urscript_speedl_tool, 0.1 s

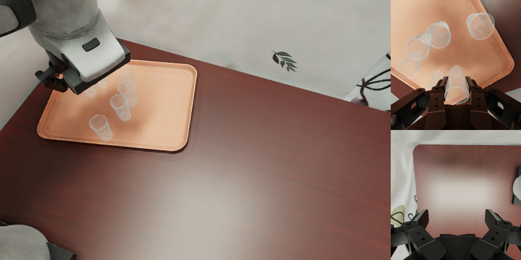R 400 178 106, 0 100 0, -34 0 -94, 85. L -212 417 334, -23 96 18, -71 -4 -70, 28. Camera 494, -1 88 48, 100 1 0

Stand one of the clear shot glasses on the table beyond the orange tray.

speedl(in_tool([0.000, 0.000, 0.000, 0.00, 0.00, 0.00]), a=5) # right
rq_move(0) # right
speedl(in_tool([-0.023, -0.018, -0.054, 0.00, 0.00, 0.00]), a=5) # left
rq_move(172) # left
